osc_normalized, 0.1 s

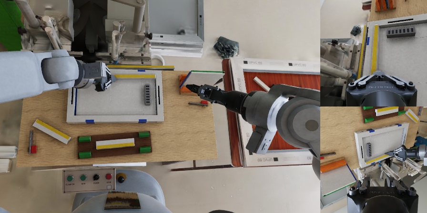R 369 -182 465, 46 48 -75, -1 85 53, 40. L 476 36 233, 29 -46 -84, -96 -12 -26, 0. Camera 142 9 1068, 27 -15 -95, 0 -99 16

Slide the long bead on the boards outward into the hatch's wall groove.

[0.000, 0.000, 0.000, 0.000, 0.000, 0.000, 0.21, 0.000, 0.000, 0.000, 0.000, 0.000, 0.000, 1.00]
